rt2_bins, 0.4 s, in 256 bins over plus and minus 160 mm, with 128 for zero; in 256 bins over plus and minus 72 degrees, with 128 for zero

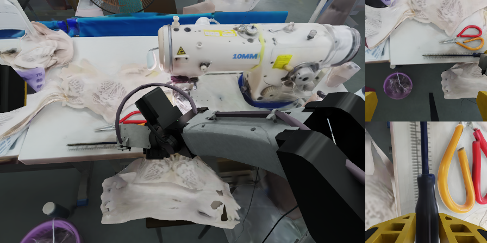R 340 45 31, 39 37 -84, 92 -6 39, 19. L 278 267 308, 49 -2 -87, -3 -100 1, 94. Camera 53 2 554, 55 -9 -83, -9 -99 4

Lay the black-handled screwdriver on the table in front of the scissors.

0 128 128 124 128 128 128 240 128 128 128 128 128 128 0
